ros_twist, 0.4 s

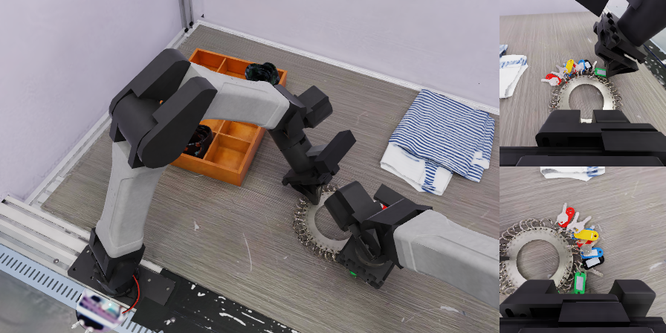R 189 -99 15, 38 -13 -91, -28 -96 2, 34. L 300 26 22, -21 -70 -68, -97 25 5, 0. Camera -126 -3 719, 53 22 -82, 40 -92 1

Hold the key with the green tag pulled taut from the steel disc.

right_twist: {linear: {x: 0.001, y: 0.000, z: -0.002}, angular: {x: -0.01, y: 0.02, z: 0.00}}
right_gripper: {position: 0.034}
left_twist: {linear: {x: 0.003, y: 0.015, z: -0.018}, angular: {x: 0.00, y: 0.00, z: 0.00}}
left_gripper: {position: 0.000}
